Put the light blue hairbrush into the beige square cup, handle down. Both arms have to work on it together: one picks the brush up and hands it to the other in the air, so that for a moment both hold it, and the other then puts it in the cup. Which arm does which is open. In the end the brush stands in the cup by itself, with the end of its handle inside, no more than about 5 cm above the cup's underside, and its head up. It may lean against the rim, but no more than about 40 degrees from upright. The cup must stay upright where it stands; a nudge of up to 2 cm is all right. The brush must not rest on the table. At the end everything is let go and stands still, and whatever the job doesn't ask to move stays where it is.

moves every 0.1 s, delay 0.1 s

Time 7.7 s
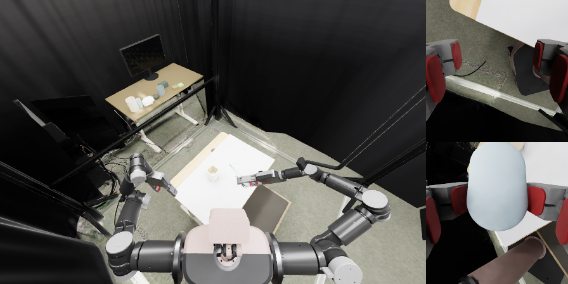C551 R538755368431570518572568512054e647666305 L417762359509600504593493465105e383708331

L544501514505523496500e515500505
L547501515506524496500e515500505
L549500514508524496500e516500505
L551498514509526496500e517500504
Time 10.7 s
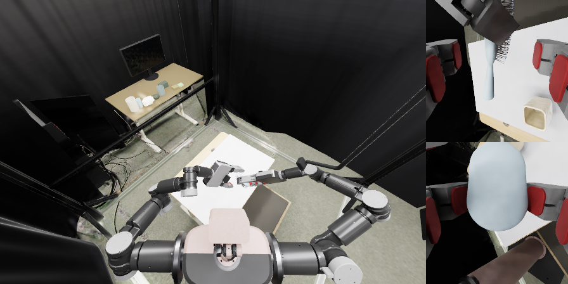C551 R538755368431570518572568512054e647666305 L529746374559575529442565451105e422706334

L524532513505502499500e507521494
L510517505e504511497
L501504500
hold
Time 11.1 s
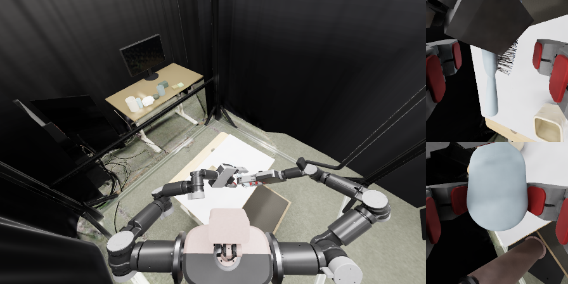C551 R538755368431570518572568512054e647666305 L535755377560573531441567455105e424711333

hold
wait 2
L500500500500500500460
L500500500500500500460
L500500500500500500460e507507496
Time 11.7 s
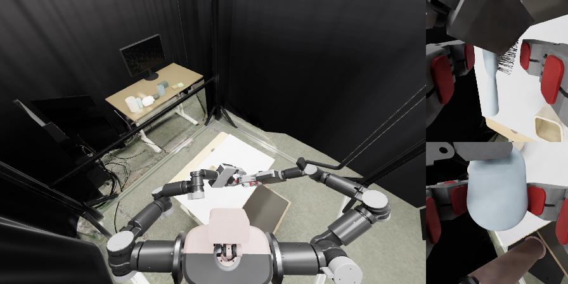C551 R538755368431570518572568512054e647666305 L535755377560574531441567455061e424711333

L500500500500500500460e506508496
L502500499499500499463
L500500501500500500478
L499500501500500500479
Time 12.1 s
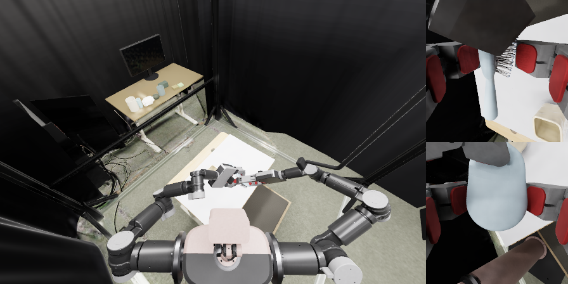C551 R537754367431570517572568513054e647666305 L535755377560574531441567455026e425713332

L499499500500500500479
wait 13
R501501500499500500540
R501501500499500500540
R501501501500501500540
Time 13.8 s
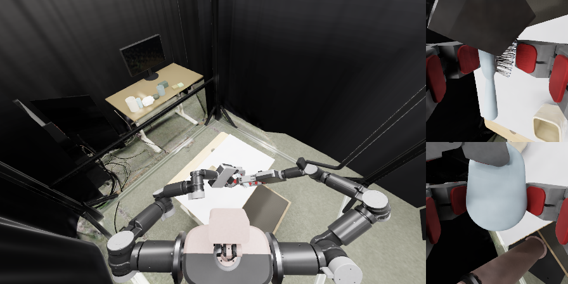C551 R537754368431570517572568512090e647666305 L535755377560574530441567454020e425713332

R500500500500500500519 L500500501500500500485
R500500500500500500510 L500500501500500500490
L500500500500500500490
L500500500500500500490
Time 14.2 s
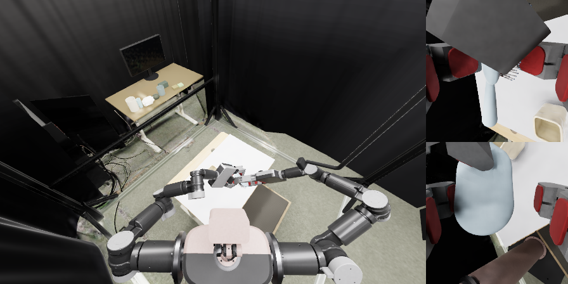C551 R537755368431570518572568512106e648666305 L535755377560574531441567455014e425713332

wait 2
R509491500e505497494
R529471497e514492479
R541458493e520491469
R533464493e517494474
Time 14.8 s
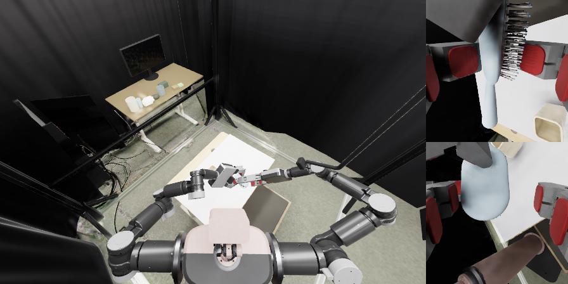C551 R548745365431571516572568512106e651664300 L535755377560574531441567455014e425713332

R514484498e507498488
R502496500
hold
hold
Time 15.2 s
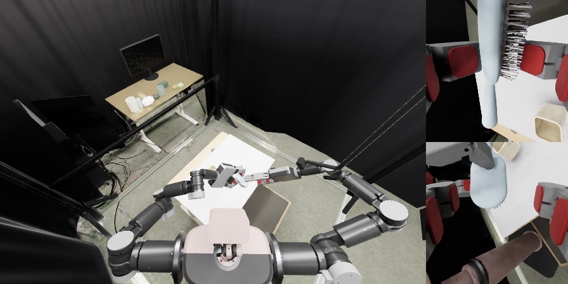C551 R551741364431570517572568512106e654663294 L535755377560574531441567455014e424713332

hold
L499501502497497497490e497504500
L496504511487489489490e487515498
L490507524476480479490e476526496
L478508540469472472490e466535491
L462508555466467469490e462538485
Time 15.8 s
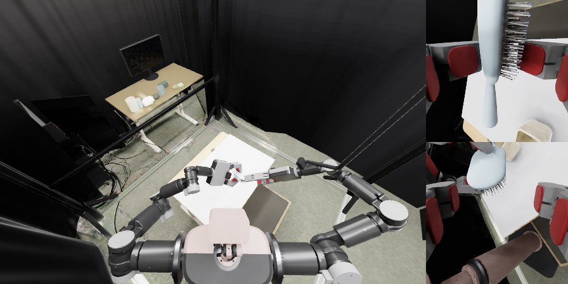C551 R552741364431570518572568512106e654663294 L533756384570566527470562427014e418721330

L447509564468465469490e462536481
L436510564473467473491e465531479
L437510553480473479491e472523481
L458507532488484487491e483513487
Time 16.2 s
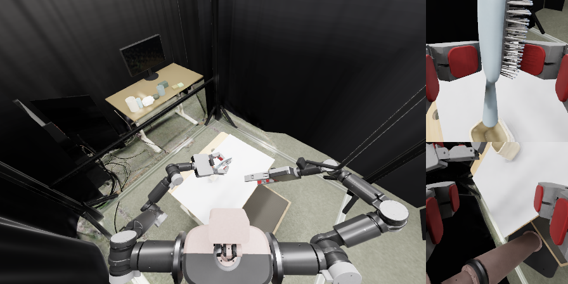C551 R552741364431570518572568512106e654663294 L511759410579547539532522408014e403735324

L483504512496494495491e493504495
L497501502
hold
hold
